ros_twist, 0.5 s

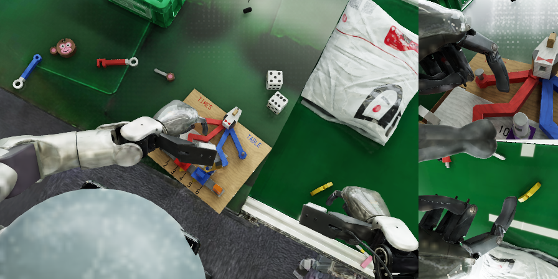R 366 -287 143, -26 17 -95, 90 41 -17, 43, tips 94 93 104, 39 151 136, 15 103 70, -4 109 76, -20 104 68. L 399 72 79, 3 -40 -92, -100 7 -6, 30, tips 94 -105 96, 41 -144 133, 15 -102 70, -3 -112 70, -17 -107 70. Camera 141 -94 1157, 24 13 -96, 47 -88 0

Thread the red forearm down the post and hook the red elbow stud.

right_twist: {linear: {x: 0.000, y: 0.000, z: 0.000}, angular: {x: 0.00, y: 0.00, z: 0.00}}
right_gripper: {position: 0.041}
right_thumb: {thumb_x: 0.000, thumb_y: 0.000, thumb_z: 0.000}
right_index: {index_x: 0.000, index_y: 0.000, index_z: 0.000}
right_middle: {middle_x: 0.000, middle_y: 0.000, middle_z: 0.000}
right_ring: {ring_x: 0.000, ring_y: 0.000, ring_z: 0.000}
right_little: {little_x: 0.000, little_y: 0.000, little_z: 0.000}
left_twist: {linear: {x: 0.043, y: 0.139, z: 0.031}, angular: {x: 0.16, y: 0.07, z: 0.25}}
left_gripper: {position: 0.035}
left_thumb: {thumb_x: 0.000, thumb_y: 0.000, thumb_z: 0.000}
left_index: {index_x: 0.000, index_y: 0.000, index_z: 0.000}
left_middle: {middle_x: 0.000, middle_y: 0.000, middle_z: 0.000}
left_ring: {ring_x: 0.000, ring_y: 0.000, ring_z: 0.000}
left_little: {little_x: 0.000, little_y: 0.000, little_z: 0.000}
